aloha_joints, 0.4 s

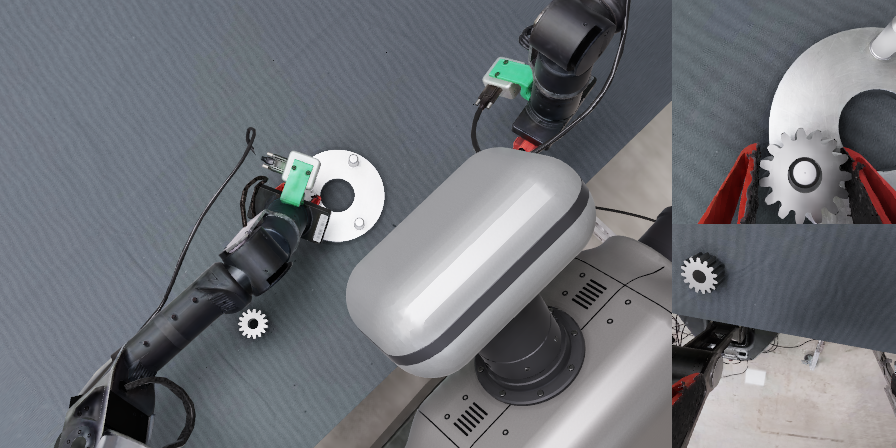R joints 30 114 -24 -1 -89 81, 175 -274 176, -20 2 -98, 18 -98 -6, 96. L joints -7 155 -62 54 62 -32, 361 -5 27, 25 -50 -83, -90 -44 0, 42. Camera 151 125 1207, 12 -12 -99, -69 -72 0
[-0.123, 2.709, -1.082, 0.936, 1.080, -0.565, 0.44, 0.530, 1.987, -0.411, -0.014, -1.553, 1.422, 0.99]

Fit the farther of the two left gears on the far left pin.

[-0.114, 2.713, -1.089, 0.946, 1.082, -0.564, 0.00, 0.530, 1.987, -0.411, -0.014, -1.553, 1.422, 1.00]
